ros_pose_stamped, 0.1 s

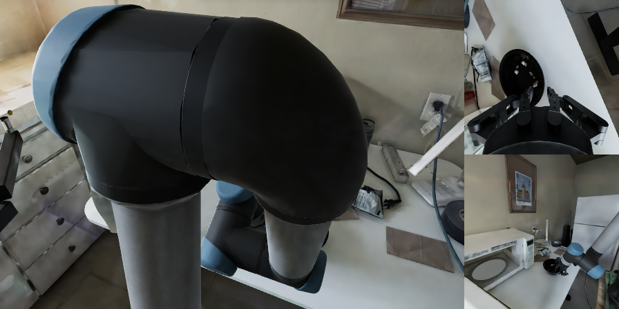R 384 71 80, 39 -23 -89, -77 44 -46, 34. Camera -129 -6 728, 75 28 -60, 35 -94 1
pose: {position: {x: 0.3841, y: 0.0706, z: 0.0802}, orientation: {x: -0.487, y: 0.842, z: -0.205, w: 0.113}}
gripper: {position: 0.0342}

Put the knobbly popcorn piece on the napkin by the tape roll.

pose: {position: {x: 0.4004, y: 0.0935, z: 0.1204}, orientation: {x: -0.498, y: 0.861, z: -0.088, w: 0.050}}
gripper: {position: 0.0340}
